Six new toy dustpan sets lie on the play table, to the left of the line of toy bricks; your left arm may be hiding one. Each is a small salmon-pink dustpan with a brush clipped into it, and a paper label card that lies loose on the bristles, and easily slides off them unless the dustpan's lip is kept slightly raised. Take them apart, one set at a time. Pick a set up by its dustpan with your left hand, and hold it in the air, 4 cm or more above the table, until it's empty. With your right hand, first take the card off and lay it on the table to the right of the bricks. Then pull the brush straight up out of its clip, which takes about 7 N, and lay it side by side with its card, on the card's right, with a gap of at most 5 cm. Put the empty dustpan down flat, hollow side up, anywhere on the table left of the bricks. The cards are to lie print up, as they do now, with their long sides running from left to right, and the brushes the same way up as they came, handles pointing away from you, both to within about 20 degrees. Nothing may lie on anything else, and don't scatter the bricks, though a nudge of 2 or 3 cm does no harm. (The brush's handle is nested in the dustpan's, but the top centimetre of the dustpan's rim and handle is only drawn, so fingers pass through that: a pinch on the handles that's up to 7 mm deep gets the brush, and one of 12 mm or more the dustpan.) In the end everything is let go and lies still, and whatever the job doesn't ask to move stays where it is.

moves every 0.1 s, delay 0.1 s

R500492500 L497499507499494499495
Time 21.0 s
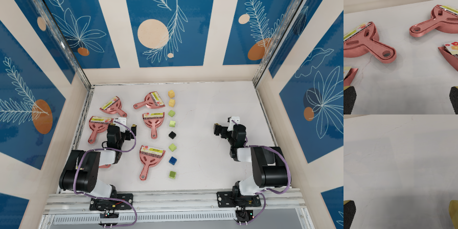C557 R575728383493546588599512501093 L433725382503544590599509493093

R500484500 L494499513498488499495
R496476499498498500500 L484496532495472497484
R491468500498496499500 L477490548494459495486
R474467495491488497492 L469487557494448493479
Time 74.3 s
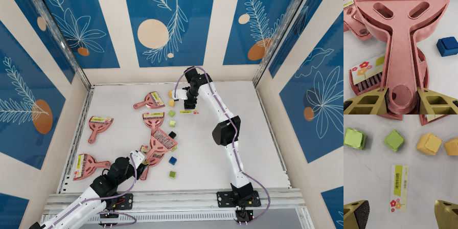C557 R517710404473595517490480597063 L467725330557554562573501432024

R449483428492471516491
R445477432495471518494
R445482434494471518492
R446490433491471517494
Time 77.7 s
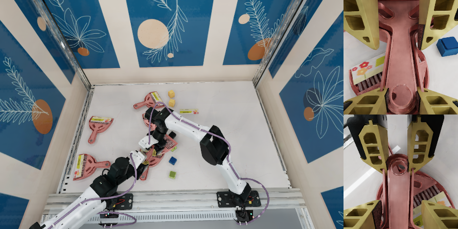C557 R472718338458579455427499568039 L467725330557554562573501432024

R500499501500500500461
R500499501500500500482
R499499501500500500483
R499499501500500500483
R499491500
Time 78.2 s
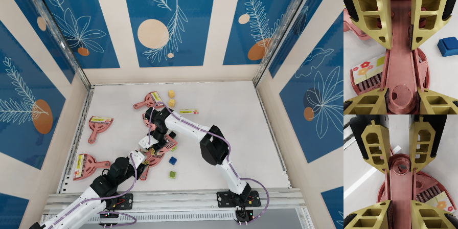C557 R472718338458579455427500568017 L466725330556554562574501433024

R498484499
R497476498
R496471496 L501502499
R502469503500502502490 L500506497498501502490
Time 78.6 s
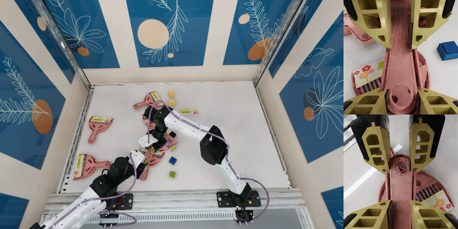C557 R473716338460580455427501568017 L467723331557551564574501433024

R509469510500504503490 L498510496496501503490
R517473518500507503490 L497513495495501504490
R526476527500509502490 L498511495496501503490
R525476525501508502490 L499506497
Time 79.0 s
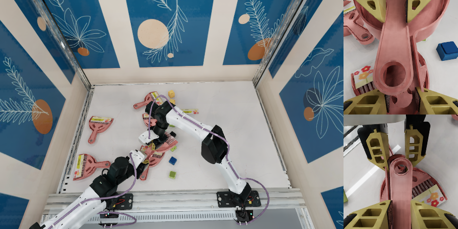C557 R476711344457579458431501572017 L467725330557555561573500432024

R521475513501505502490
R512475499 L500497503
R506476490 L501497503
R505476489501498502490 L501497503
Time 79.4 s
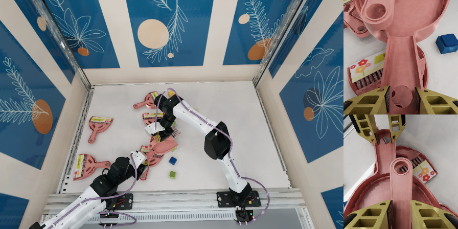C557 R480710351454579460436502577017 L467725330557556561573500432024

R504477489501498502490 L501497503
R504478489501498502490 L501497503
R503480490501498503490 L501496503
R502484492 L501496503
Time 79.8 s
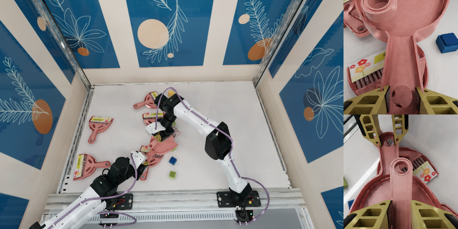C557 R481707350454579460435500576017 L467726330557555561573501431024

R501493494 L500496502
R500502496 L500498502
R500508499
R500508500
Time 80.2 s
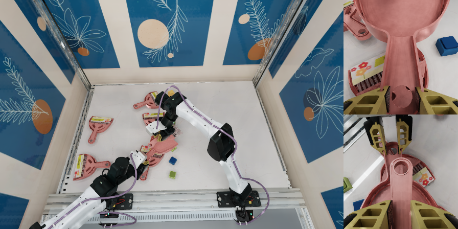C557 R481702348452578461434497575017 L467725330557554562573501431024

R500508500
R501508500
R500508500
R500506501
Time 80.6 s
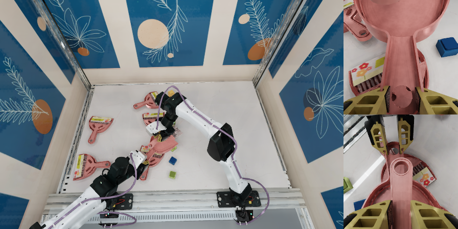C557 R482703348453579460434499575017 L467725330557554562573501432024

R499504502
R499504502
R499504502
R505502508500503499490
R511501515500506499490
R527501533500517500490
R542500549499527500490
R552498563501539502490
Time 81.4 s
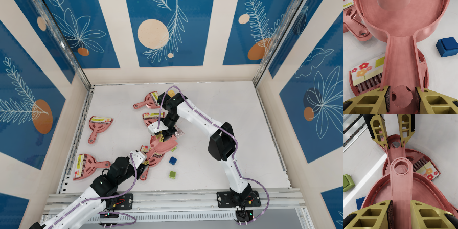C557 R486707351453579460439504579017 L467725330557554562573501432024

R550489571507546506490
R545488570509550507490 L498494503499498500490
R540490572511552507490 L496488506499496500490
R540495577511553506490 L487483523499487500490
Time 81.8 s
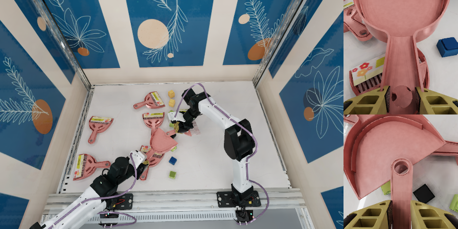C557 R506712366441578480479509597017 L466725331557554562574501432024

R542498581511555505490 L479477539499479500490
R547497585512556504490 L470477557500469499490
R550494586514557504490 L466476569503463498490
R551490587515558503490 L464474576506459497490
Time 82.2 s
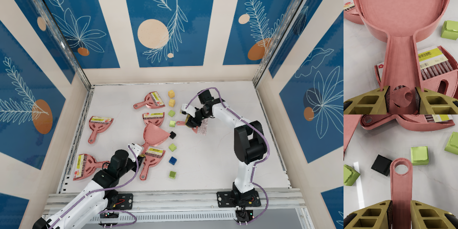C557 R521719382439579510529510595017 L459725340540561568586501449024

R553487587516559503490 L463470581508457496490
R556485589517559502490 L462465584511456496490
R560487588517560502490 L460464585512455496490
R563494586516560501490 L458467583512454497490
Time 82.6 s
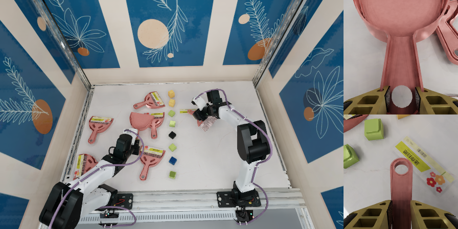C557 R535722400454579542572505569017 L448725362509564576599504485024

R564504583514560501490 L455472580510453497490
R559509576513554500490 L453477575508452498490
R553505571516549500490 L452480572507452499490
R541502557517536500490 L453490562503454500490
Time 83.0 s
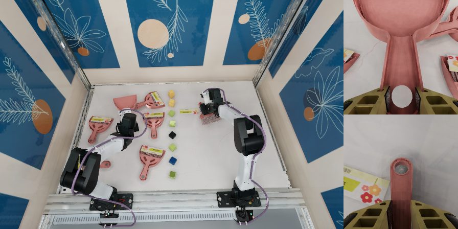C557 R549732416481580558596502528017 L437719389477559578596502528024

R530504545517526500490 L453501552499456500490
R522501535516518500490 L460516533496462501490
R518502528513514500490 L467526518494469501490
R517501522511511499490 L479541498492478501490
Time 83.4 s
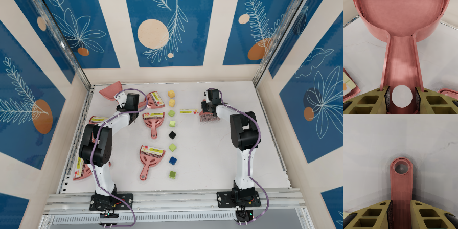C557 R554737424492576565599502510017 L427718411451557567579496561024

R517500517509510499490 L488549489491485500490
R516499514507509498490 L496548482489490498490
R516499513507509498490 L502544480488493496490
R516499513506509498490 L504535481489495496490
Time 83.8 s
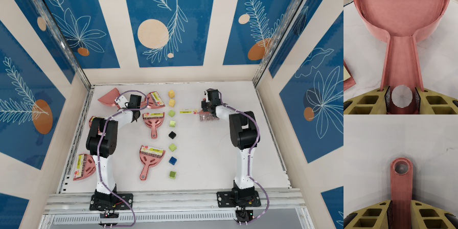C557 R554738426493574567600502508017 L424732410446563556571498571024

R516499513506509498490 L506529482490496496490
R515499511506508499490 L504523485491497498490
R512498508504506499490 L502519486491498500490
R508497505503504499490 L501516488492498501490
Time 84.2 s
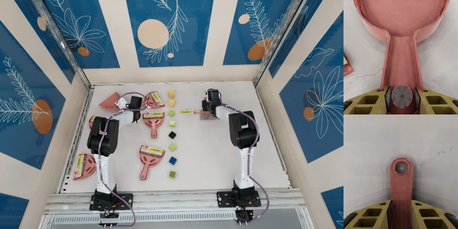C557 R557738428497571570600501503017 L425735409448566554569496572024

R503497503 L500515488492498502490
R499497502 L500514488492498502490
R498497501 L500514488492498502490
R497497501 L499511490493498502490
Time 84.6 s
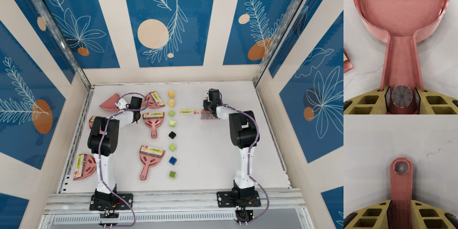C557 R559738429501571571600500500017 L425738407448569551569498573024

R497497501 L500505494496499502490
R497497501 L501499497
R497497501 L500500497
R497497501 L500500498
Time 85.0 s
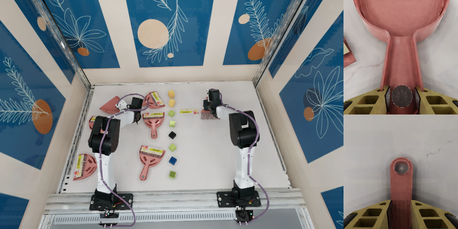C557 R559738429501570571600500500017 L425739406447570549568500573024

R497497501
R497497501
R498498501
R498498501
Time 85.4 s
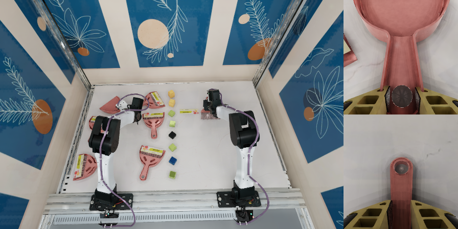C557 R559738429501570571600500500017 L425739406447569548568501573024

R499498501501499500521 L499500500500500501528
R499498501501499500521 L499500500500500501528
R499498500500499500518 L499500500500500500523
hold
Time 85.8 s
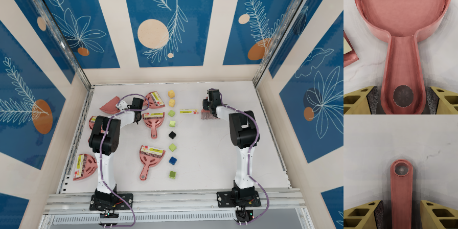C557 R559738429500570572600500500037 L425739406446569548568502574050

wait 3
R500490499 L500490501
R500481499 L500480501
R500466499 L500464501
R500450500 L500448502
R498442499501498500500 L499445498502499499500
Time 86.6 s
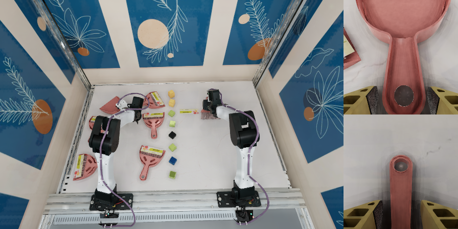C557 R559738428501572570600499500037 L425738406446570546568505573050

R495439495502497501500 L498447493503498499500
R486446475496491500500 L492460470503492500500
R477456456490485500500 L487472450503486500500
R466461437485478498506 L481482427502480500500
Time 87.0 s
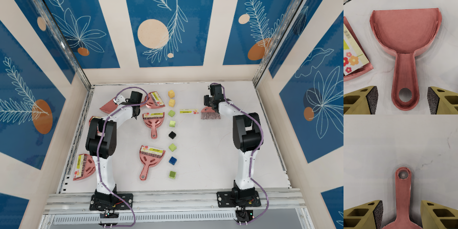C557 R557724425497573568600499505037 L424725402444569545564503577050

R458465424482474497506 L478488414502475501500
R457473414478472495506 L475491408503472501500
R459480409476471493500 L474492406504471501500
R463484406475471490505 L473493404504470502500
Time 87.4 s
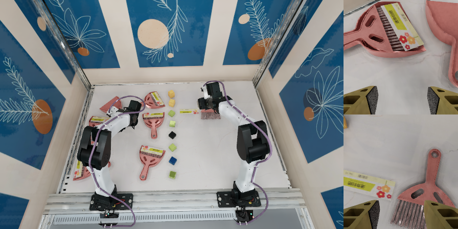C557 R545714409485580558596499527045 L419724380435569532548504588050

R465482405475471489500 L473493403504469502500
R467476409478472488500 L474493404503470503500
R469470413480474489500 L474494404502471503500
R477470422483478489500 L477494414501474503500
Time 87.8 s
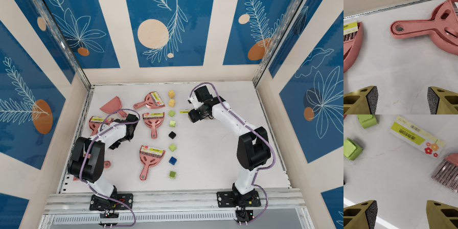C557 R531711385480592534584498554048 L412724354428568515522501598050

R485473430485481490500 L480494424500477503500
R495479446488487491505 L485495442499483502500
R502482458491491493505 L489496453498487501500
R506484471494495495500 L492497466497491501500
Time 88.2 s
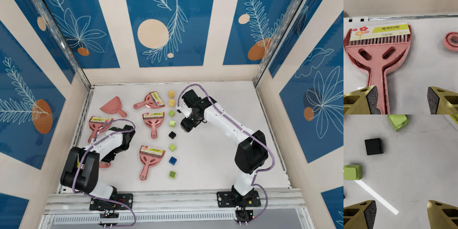C557 R522707368484597518571499570053 L407723336424565503502498600050

R508485480496497497500 L495498473497494500500
R508485484497499498500 L496499478496495500500
R507484487 L496499479495496499500
R506484488 L496498480495497499500
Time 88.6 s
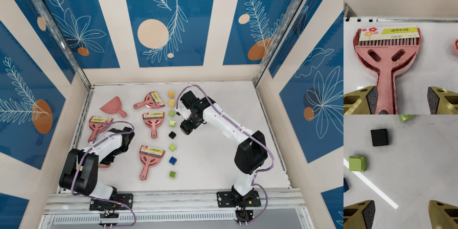C557 R522707366485598516570499571053 L407723334424565501499496600050

R506484488 L497498480495498499500
R505486489 L498498483495498499500
R505491490 L499499488496498500500
R503496493 L499500493497499500500
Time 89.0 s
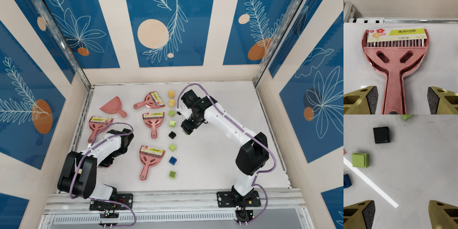C557 R523703364485598516570499572053 L406722331424565499497499600050

R502501497 L500501496
R500503499
R499502501
R499502502
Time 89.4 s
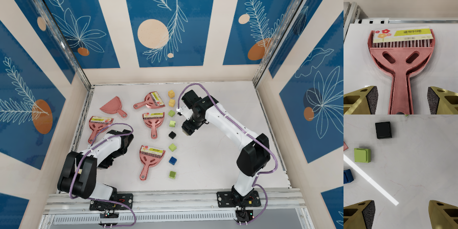C557 R524702363486598514570500572053 L406722329424565496496501600050

R499502502
R499502502
R499502502
R499502501
R499502501
R499502501
R499502501
R500502501 L502506501501500499500
L504513500501501497500
R500502500 L509528500501501493500
L515540502502501489500
L521542507503501486500
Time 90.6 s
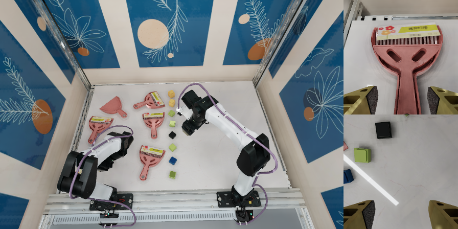C557 R524702363486598514570500572053 L406726327426567495495503600050

L524541510503502485500
L521532512504502487500
L517525511503502489500
L512517510503502492500
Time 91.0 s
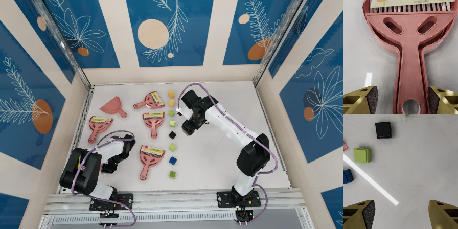C557 R524702363486598514570500572053 L411736326434575495495502600050

L509512509502502495500
L507508507501502497500
L505507506500502498500
L505506506
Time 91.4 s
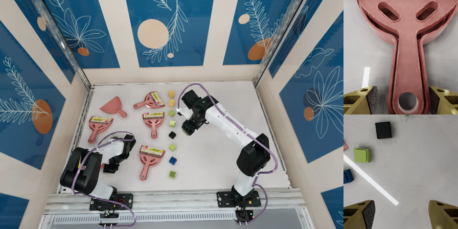C557 R524702363486598514570500572053 L412738327437577496495501600050

L504506506
L504504506
L503502505
L502501503
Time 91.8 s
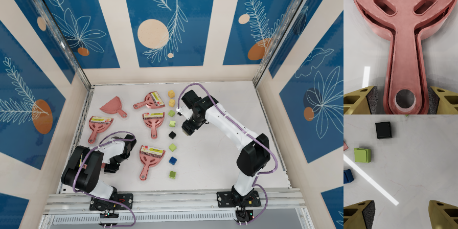C557 R524702363486598514570500572053 L413739328437578497496501600050

L501500502
hold
hold
hold
L500499501501500500460
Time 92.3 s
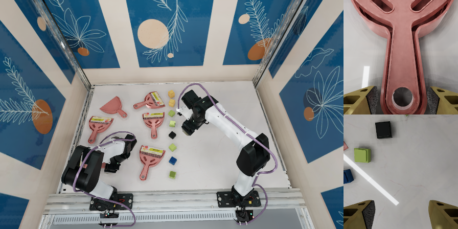C557 R524702363486598514570500572053 L413740328438578497497501600050

L500499501501500500460
L500499501500500500469
L500499501500500500478
L500499501501500500478
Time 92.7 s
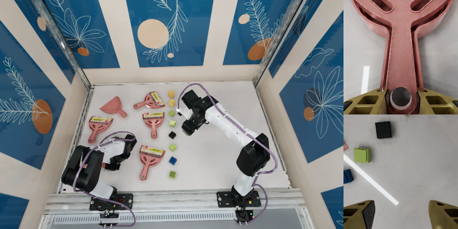C557 R524702363486598514570500572053 L413740328438578497497501600024

L500499501500500500478
L500493501500502505490
L501487501500505511490
L500470501501509515490
L495453498501511518490
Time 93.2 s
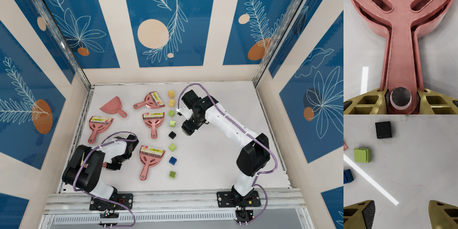C557 R524702363486598514570500572053 L416739329437577501501500600024

L495446496501517518490
L498445496502523516490
L510457496502536514490
L519468497501547513490
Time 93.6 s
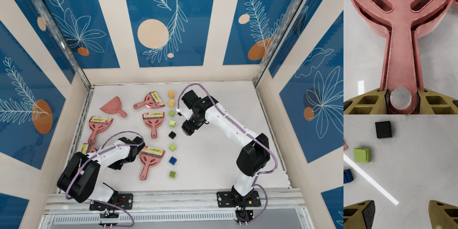C557 R524702363486598514570500572053 L421726331433571521526496596024

L526481497501555512490
L527490498501557512490
L528495503502553510490
L531496508504549508490
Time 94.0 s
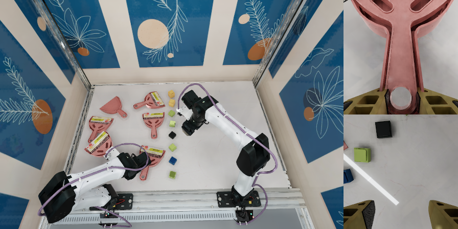C557 R524703363486598514570500572053 L432723328454569556576498565024

L531496510505544506490
L530496510506540505490
R492500500 L530497510506537504490
R485500498 L531498509506536503490
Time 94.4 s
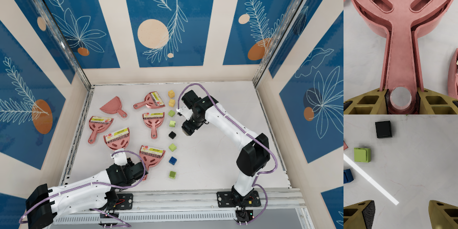C557 R524703363486598514570500572053 L440724329480568571596500527024

R465501495 L533499508504536501490
R448498493 L536498507504536499490
R437494494503502501500 L538497507504537498490
R438492494503503501500 L540497507504537498490
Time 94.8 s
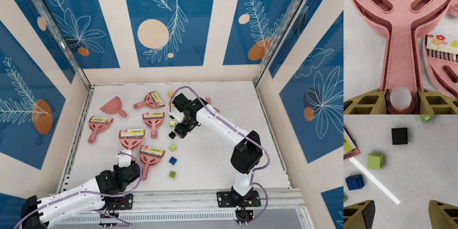C557 R512705360485598511566502575053 L447725329502568574600502496024

R451493495503505500500 L543496506504539497490
R463494496502506498500 L546494506505541495490
R480495496501507496500 L548491506506542492490
R489495498501506496500 L550488506506542491490
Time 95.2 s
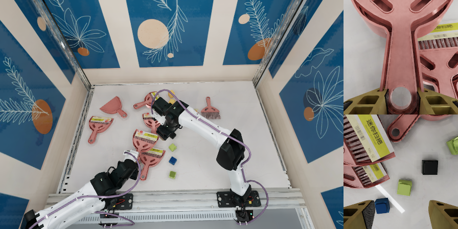C557 R492705358481597513565503576053 L453728329523572566593503464024

R500495498501505496500 L546484505508537490490
R506495499501504496500 L541483505508531490490
R507495500501504496500 L532480506509521489490
R506494500501503497500 L525480508510513490490
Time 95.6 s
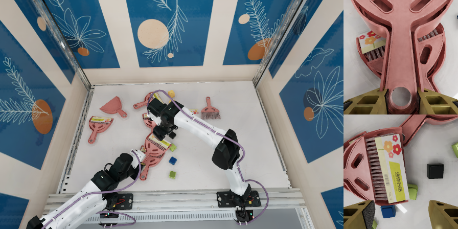C557 R489705358482598513567503574053 L461730328542574553578501438024

R506494501501503497500 L520479509510508490490
R505494501501502497500 L516480511509504490490
R505495501501502497500 L515481511509503490490
R504499500 L514481511509502490490
